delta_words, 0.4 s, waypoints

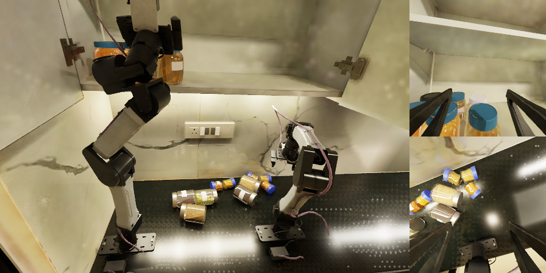R 416 533 727, 6 97 24, 97 0 -22, 89. L -123 -35 543, 3 -52 85, 100 -1 -4, 89. Camera 758, 3 47 88, 100 -6 0

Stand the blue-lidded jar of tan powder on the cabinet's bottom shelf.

R right 0 tipaway 0 open 1 L right 10 up 1 near 5 tipaway 1 tipleft 2 open 1
